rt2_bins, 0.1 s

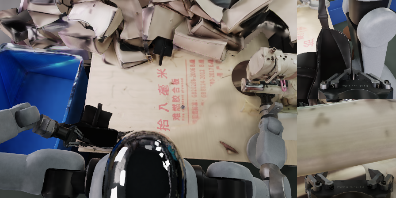R 559 -595 10, 95 -9 -28, -13 -98 -12, 91. L 135 236 150, -20 -74 -64, -97 26 0, 8. Camera -2 1 1238, 32 0 -95, 6 -100 2

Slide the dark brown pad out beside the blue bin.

0 133 129 128 128 128 140 27 128 128 128 128 128 128 255
